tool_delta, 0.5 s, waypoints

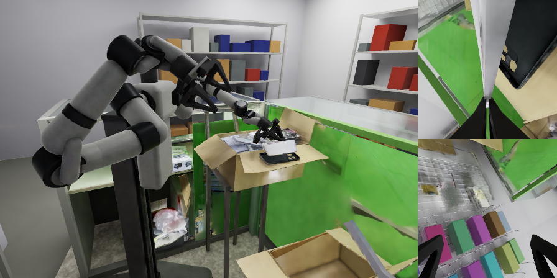R 29 92 546, 78 62 -11, 43 -40 81, 89. L 338 351 952, 73 55 -42, -19 74 64, 2. Base. Camera 492, 0 34 94, 100 0 0

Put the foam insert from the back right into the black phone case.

L513512507501492501498 B500500500
